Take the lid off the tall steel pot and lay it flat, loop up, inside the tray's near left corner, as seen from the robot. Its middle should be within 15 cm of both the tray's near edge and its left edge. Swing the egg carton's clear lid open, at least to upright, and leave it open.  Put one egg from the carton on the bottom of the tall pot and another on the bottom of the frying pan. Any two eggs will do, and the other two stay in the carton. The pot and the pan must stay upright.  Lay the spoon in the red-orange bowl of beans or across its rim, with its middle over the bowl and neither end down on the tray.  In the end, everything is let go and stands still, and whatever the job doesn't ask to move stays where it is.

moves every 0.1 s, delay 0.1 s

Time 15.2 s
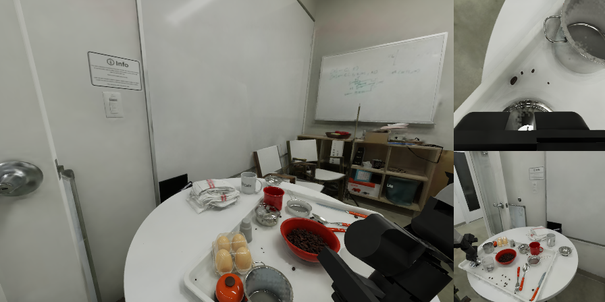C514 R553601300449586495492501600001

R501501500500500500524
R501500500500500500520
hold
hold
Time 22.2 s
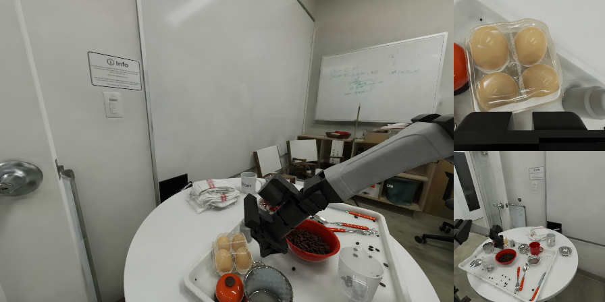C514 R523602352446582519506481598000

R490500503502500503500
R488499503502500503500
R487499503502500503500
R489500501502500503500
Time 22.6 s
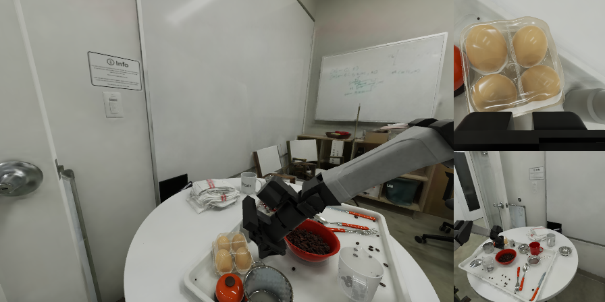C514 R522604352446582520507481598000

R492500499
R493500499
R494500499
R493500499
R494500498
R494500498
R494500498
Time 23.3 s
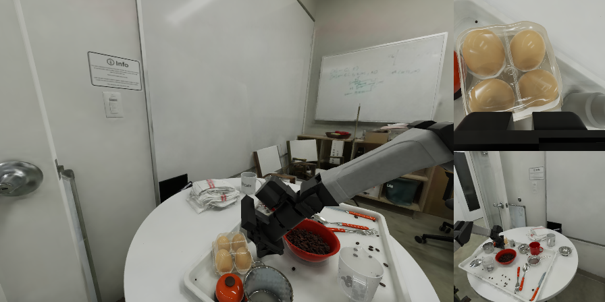C514 R521604353446581521507480598000

R494500499
R494500499
R495500499
R497500498
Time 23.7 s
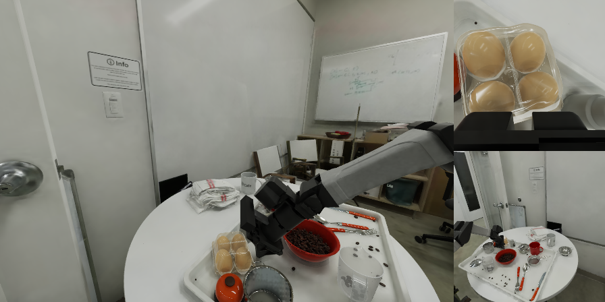C514 R521604353445581522507479597000

R497500498
R497500498
R493498498500499502500
R490495498501499503500
R488492497501498504500
R490489497501499503500
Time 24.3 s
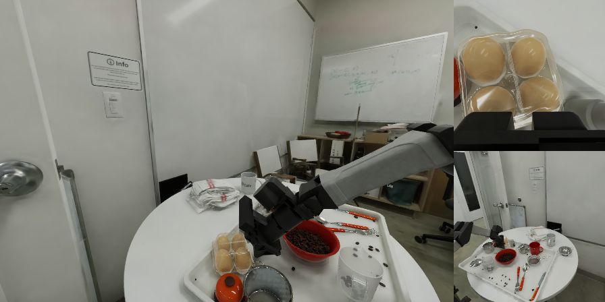C514 R519603353443579523507478597000

R491486498
R491482499500499502500
R493480501
R496479501
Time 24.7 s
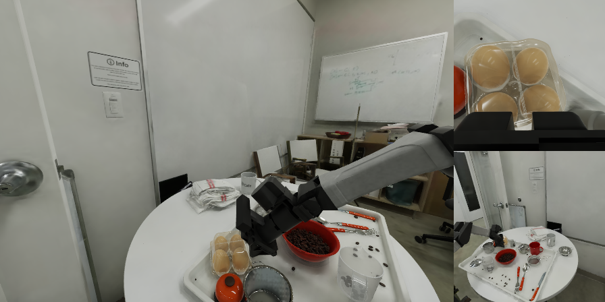C514 R515602352440577523507476597000

R498479500
R499478499498499497500
R501478498498499496500
R501478497498499496500
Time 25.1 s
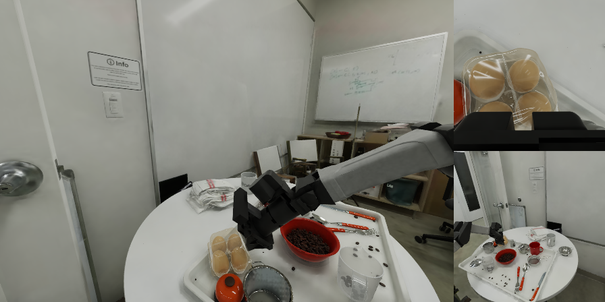C514 R512597353438575524507475597000

R502481495498499496500
R503483495498499496500
R503484495498499497500
R502484496498499497500
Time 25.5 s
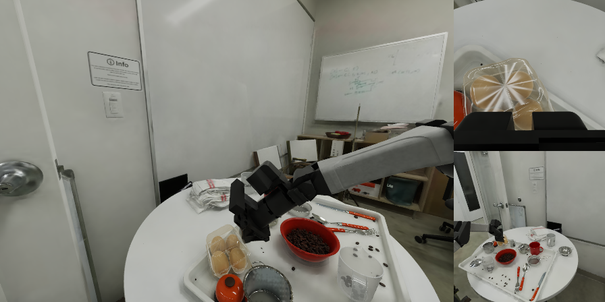C514 R509591353437574524507475597000

R502484496498499497500
R502483496498499498500
R504488496498499497500
R507493495498499496500
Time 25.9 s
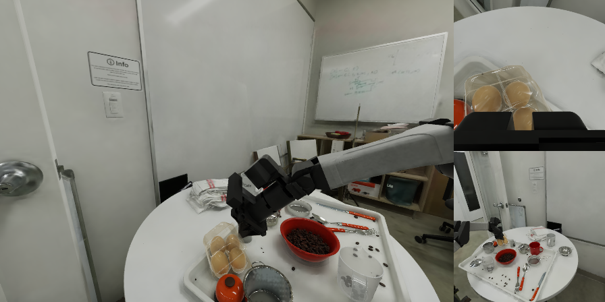C514 R507587353436573524507474596000

R507493496498499496500
R507494496498499496500
R508494497498500496500
R508495497498500496500
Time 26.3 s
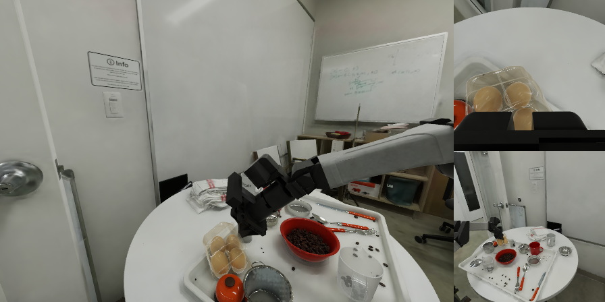C514 R507587353436573524507474596000

R508496497498500496500
R508496497498500496500
R508495497498500497500
R506494498
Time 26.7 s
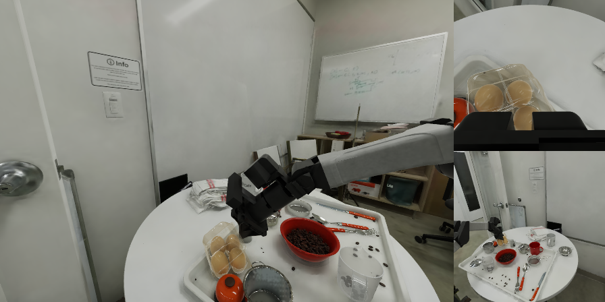C514 R508587352437574523506475597000

R503492499
R502492499
R500491500
R499490501
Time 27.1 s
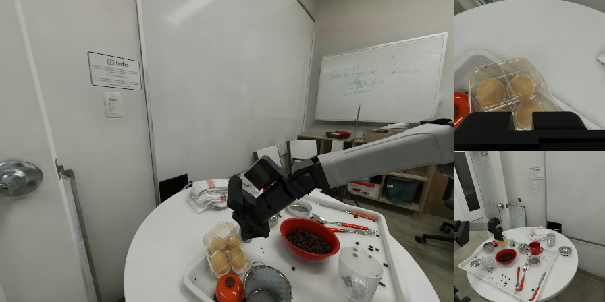C514 R509588352439576523506476597000

R499490501
R499490501
R498491501
R498494501
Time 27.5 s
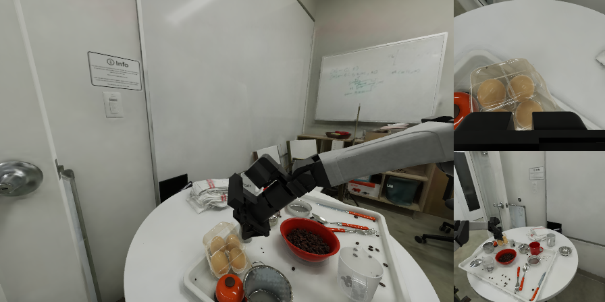C514 R509587352439576523506476597000

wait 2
R500502501
R500502501
R500502501
R500502501
R500502501
R500502501
R500502501
R503504500499500498500
R506507499499500497500
R507509497498500497500
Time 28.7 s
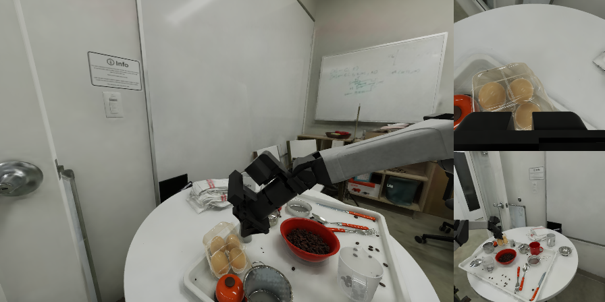C514 R509585352438575522506476597000

R507512497499500497500
R506513497
R504513498
R500509501500500501500
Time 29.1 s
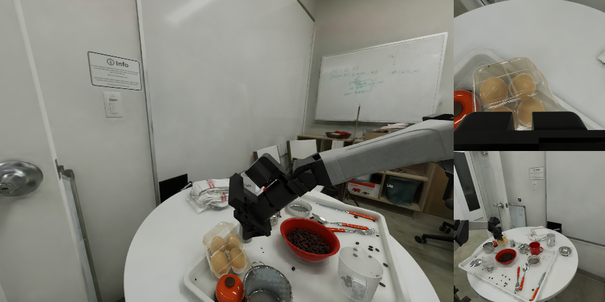C514 R510587351439576522505477597000

R498509502501500502500
R496508501
R493503501501500503500
R491499501502500504500
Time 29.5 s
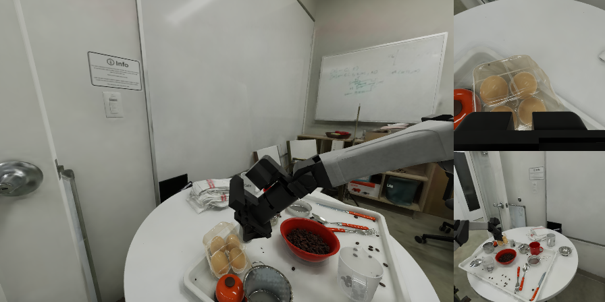C514 R510588351439577522505477597000

R490497501502499505500
R488494501502499505500
R487493499502499505500
R487491498502499505500
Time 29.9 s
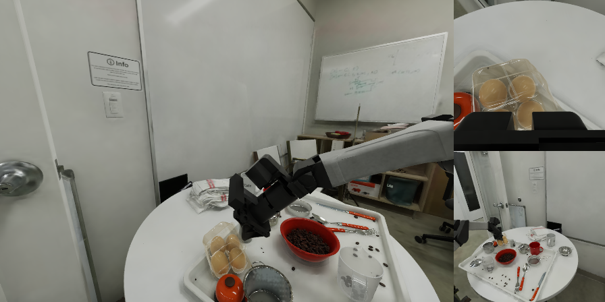C514 R509587351438575522505476597000

R485489498503499506500
R484488498503499506500
R483487497503499506500
R485488497502499506500
R485489498502499506500
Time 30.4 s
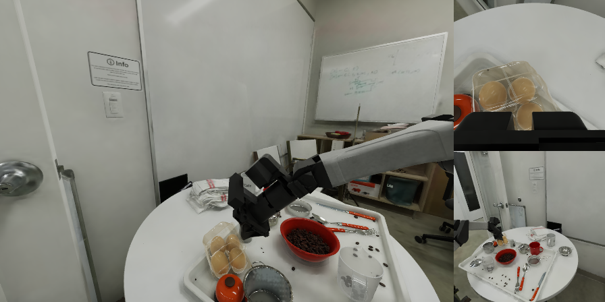C514 R508587351437574522506476597000

R487491498502499505500
R488491498502499505500
R488491498502499505500
R488492498502499504500
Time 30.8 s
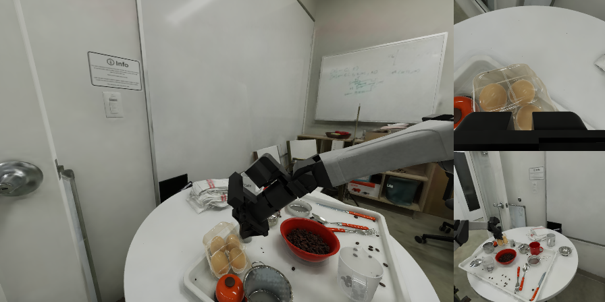C514 R507586351436573523506475597000

R490493497502499504500
R492495498501499503500
R496500498
R500502500
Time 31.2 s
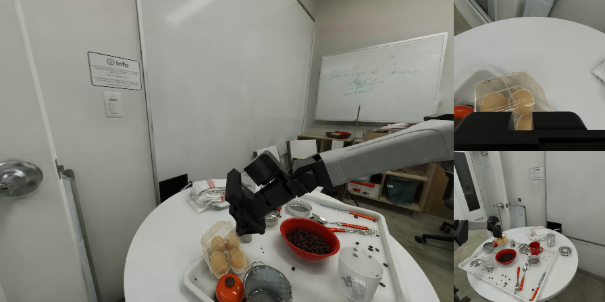C514 R505584351433571523506474596000

R501502501
R501504500
R502504500
R502504500
R502504500
R502504500
R502504500
R502504500
R502504500
R502504500
R502504500
R501503500
R501503500
R502503500
R501503500
R499501500500501500500
R497498499500501501500
R492494498499502503500
R488490496499502506500
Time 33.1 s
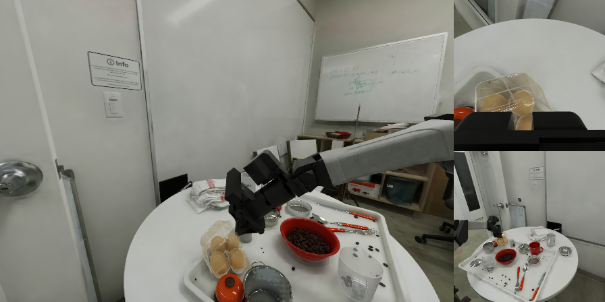C514 R504583351432570523506474596000

R482487494499502509500
R480489491499502510500
R475490486498502512500
R472492483498501514500
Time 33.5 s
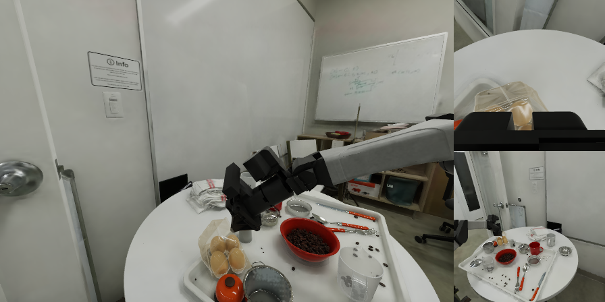C514 R500579350427564524510476596000

R471496481498501514500
R471500480497501514500
R474506480497501513500
R476508481497501513500
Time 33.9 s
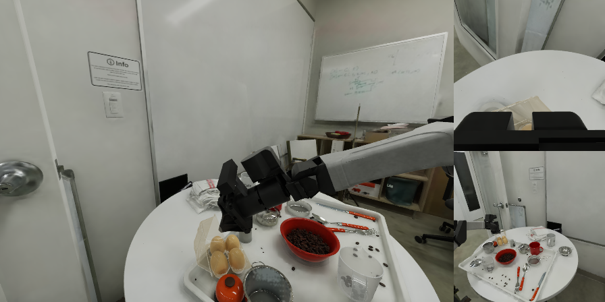C514 R492577345420555523513478597000

R477505483497501513500
R478502485497501514500
R480502487498501513500
R483504489498501512500
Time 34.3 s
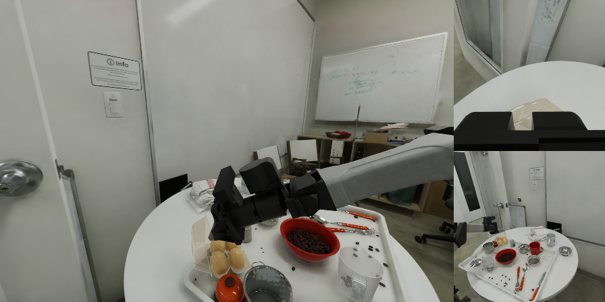C514 R486578340414546522516482597000

R486505491499501511500
R488506493499501510500
R492506495499501507500
R496507497499500504500
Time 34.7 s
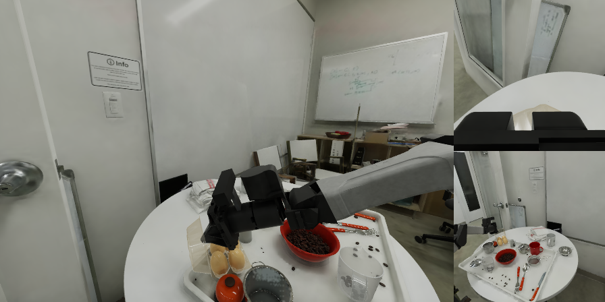C514 R482577338410537522518485597000

R499507500
R500507502499501501500
R502496511500503502500
R503484521500504504500
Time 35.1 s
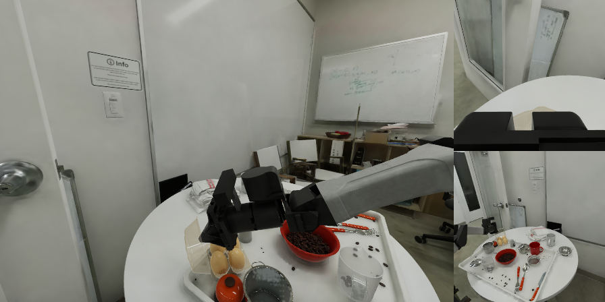C514 R481577338409535522518485597000

R503464526501505506514
R503444530502506508505
R509433528500508507508
R513423523498509505500
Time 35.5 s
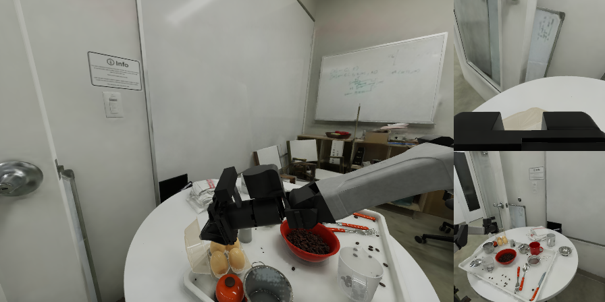C514 R482574343409533525521486597001

R510430516498508505520
R518451508495509499511
R531480502491511490507
R544505498487514482512
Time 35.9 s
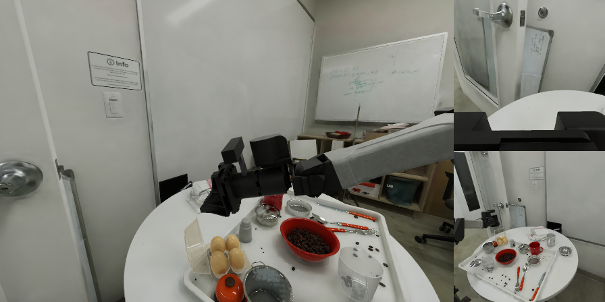C514 R483558344408529527525489596022

R550513495485515478514
R551517495486516478519
R550516495487515480510
R541510496491513484507
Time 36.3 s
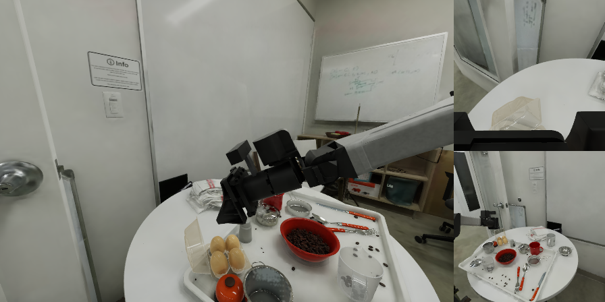C514 R497565342420552530534498594049

R537512495492511486508
R533512496494510488510
R531511495495509489505
R527506496496508490500
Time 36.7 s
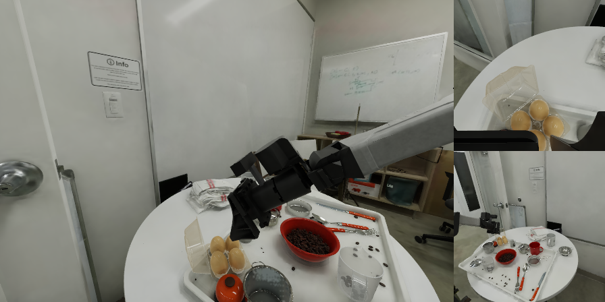C514 R504573340428563530540501592057

R520496498498507493500
R516493499499506495505
R514494500500505496505
R515495499500505495500
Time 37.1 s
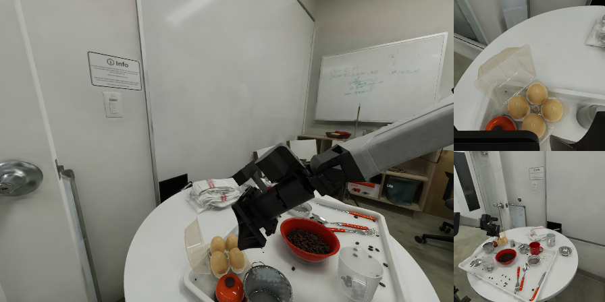C514 R508577339433568530543503590059

R515496500500505495500
R514497500501505495500
R514498500501504495500
R515500499501504495500
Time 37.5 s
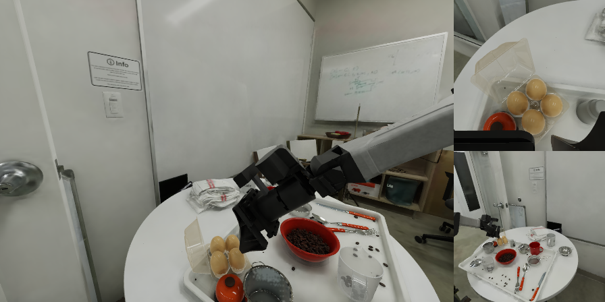C514 R509578338435570530544503590061

R515500499500504495500
R514499499501504495500
R511495500501504496500
R510494500501503497500
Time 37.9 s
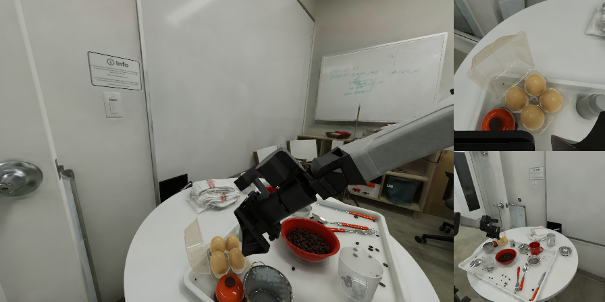C514 R510580338437571530545503589061

R510494500502503497500
R510494500502503497500
R508492500502503497500
R503488501
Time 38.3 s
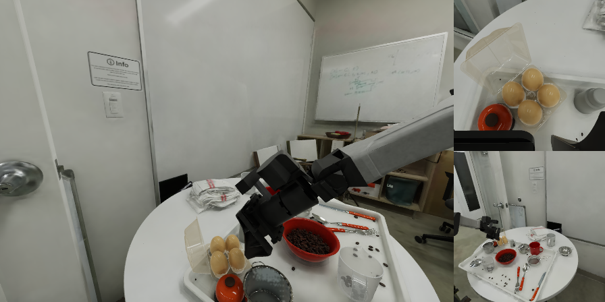C514 R513582338440574531547501588061

R498486501
R497488502
R497494502
hold
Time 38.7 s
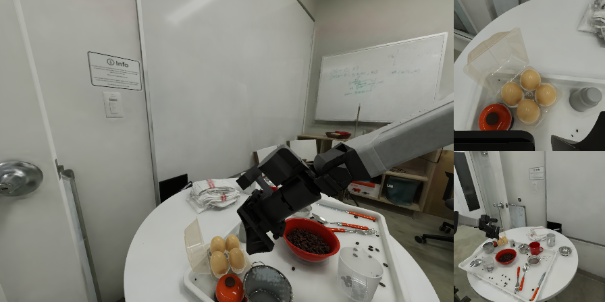C514 R513578338440573533548500588061

R499503500
R499503500
R499503500
R499502500
R499502500
R499502500
R499502500
R499502500
R499502500
R499502500
R500503500
R500504500
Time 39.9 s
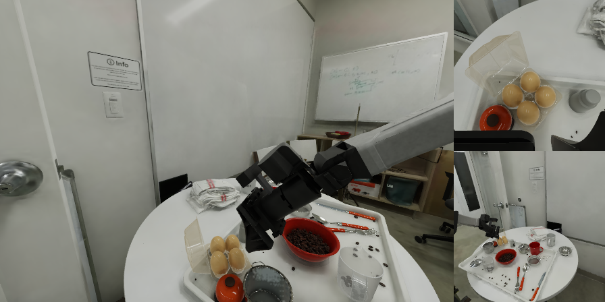C514 R513577338440573533548500588061

R501504500
R501504500
R496509502499500500500
R492513504500501501500
R484523508500502502500
R483533510500503501500
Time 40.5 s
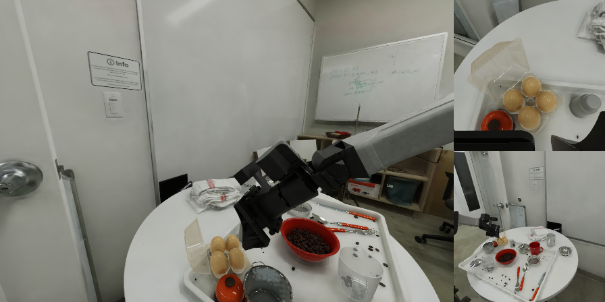C514 R509577339438571534548501588061

R488533509
R494533508
R497528508
R496522508500502500500
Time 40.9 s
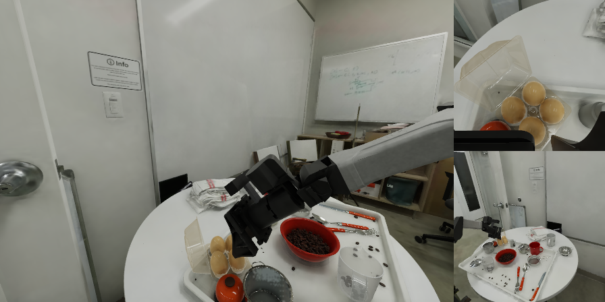C514 R505584340437570534549501587061

R499522508
R502523507
R500523507
R500521506
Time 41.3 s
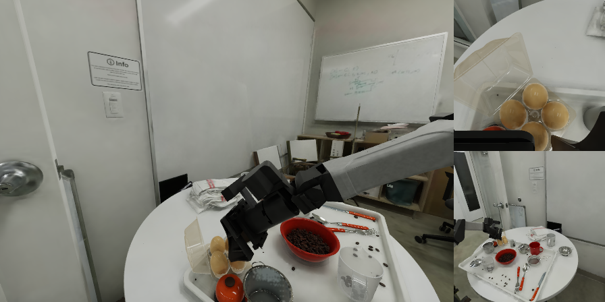C514 R503588341437570534549502587061

R501519506
R503518505
R503519505
R503519505
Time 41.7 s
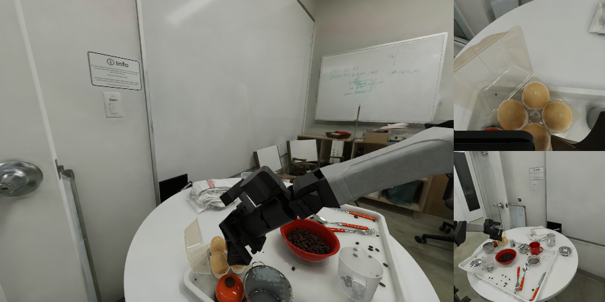C514 R503590341437570534549502587061

R503517505
R502514505
R501511505
R501511505
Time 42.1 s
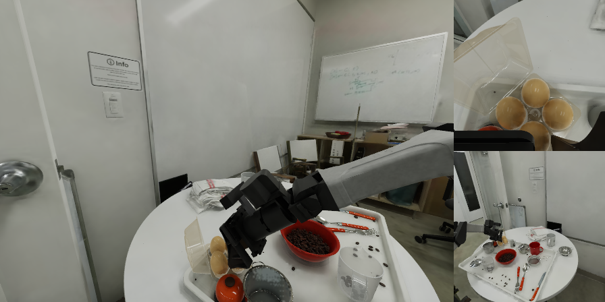C514 R503592341438571534549501587061

R501511506
R501510505
R500506505
R499500505
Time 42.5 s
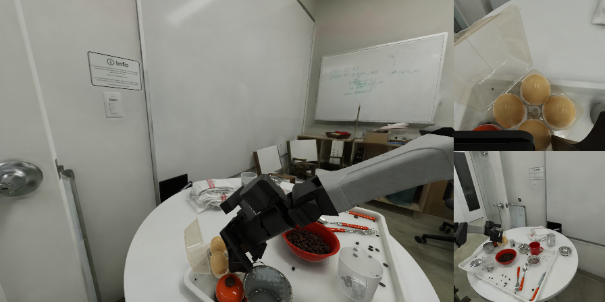C514 R504596341439571534549501587061

R499497505
R499496504
R500497503
R501498501
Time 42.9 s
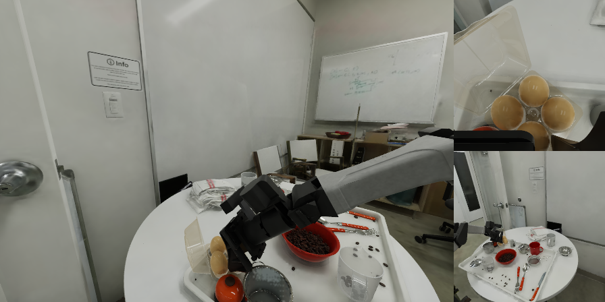C514 R503595342438570534550502587061

hold
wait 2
R500499499500500499495
R500499499500500499495
R500499499500500499490
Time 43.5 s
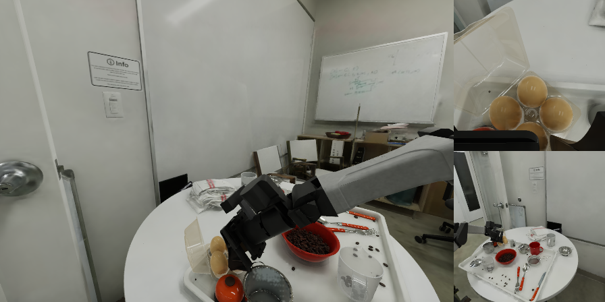C514 R503595342438570535550501587055

R501500499500500499490
R501501499500500499490
R501501498499500499490
R502501498499500499495
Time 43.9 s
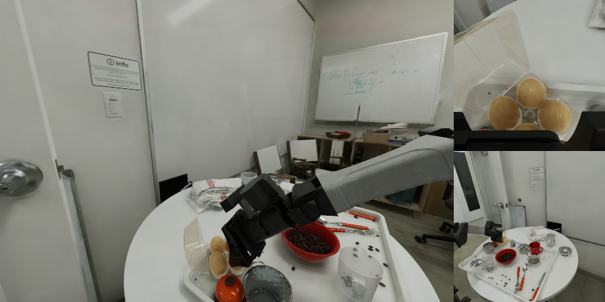C514 R503595343438570535550501586042

R502501498499500499490
R502502498500500499495
R502502499500500499495
R497484500501500502495
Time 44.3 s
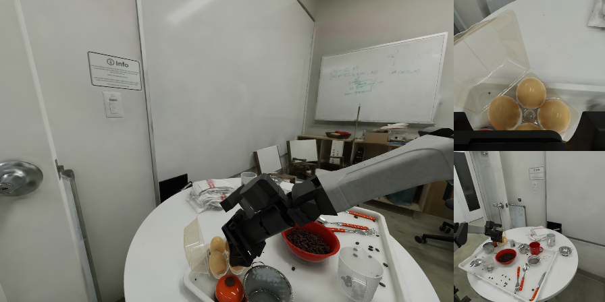C514 R503595343438570535551501586041

R493466502501500504505
R491447502502500506500
R490427503503500508500
R488428503503500509500
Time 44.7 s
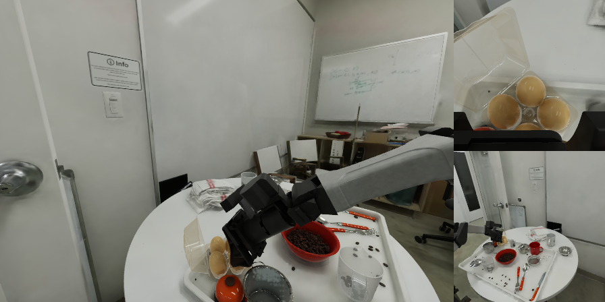C514 R504594342439571535551501586041

R489413503503500511500
R493410501503500510500
R507430493501499504500
R517450485499499498500
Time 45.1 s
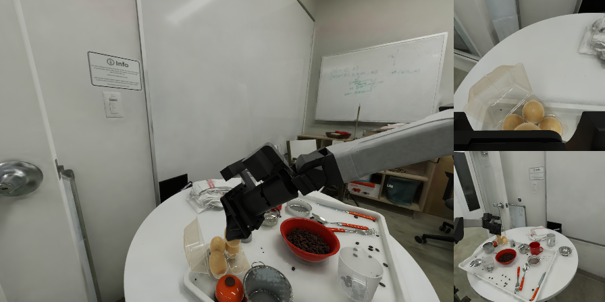C514 R500571343432564537551503586041

R527467475497495491500
R531477466496492487500
R525484467496492488500
R525490460496489488500
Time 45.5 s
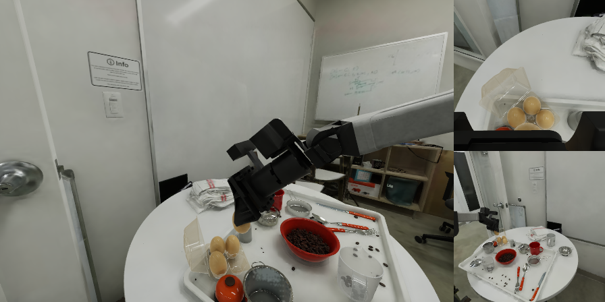C514 R506564340437569535550502586041

R525494457496488488500
R526496457495487487500
R524497459495487488500
R520496464495488490500
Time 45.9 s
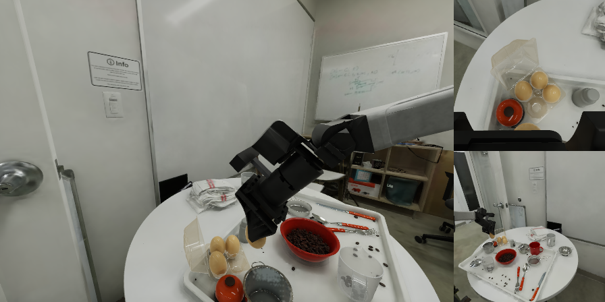C514 R513567331446579529545499589041

R519495468496489492500
R516493473496490494500
R513492477497491496500
R509491480497492498500
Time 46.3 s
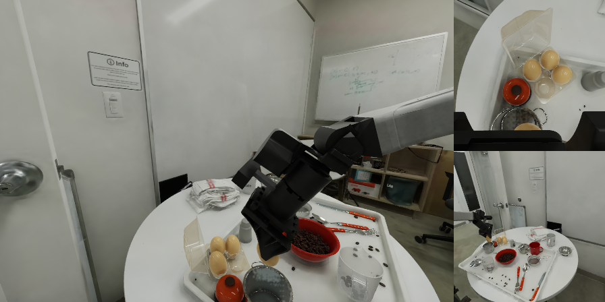C514 R518571325453585523540498592041

R506490482498493499500
R505489483498493499500
R504488484498493500500
R504490484498493499500
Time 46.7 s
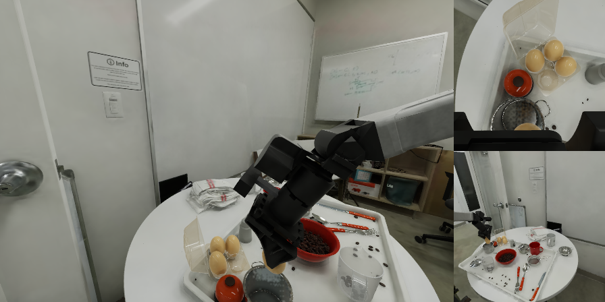C514 R520573323456587521539497592041

R504491484498493499500
R503491485498493500500
R501490486498493501500
R501489487498494501500
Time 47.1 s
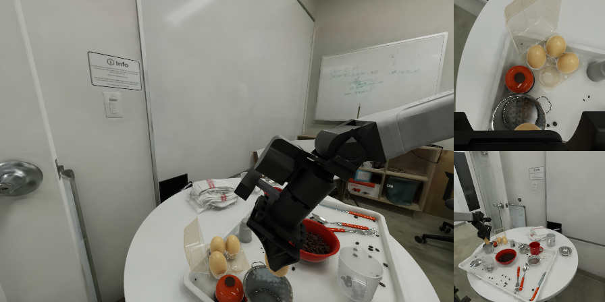C514 R521574322457588520538497592041

R501489488498494501500
R501489488498494501500
R500489488498494501500
R500489489499495502500
R499488493499496502500
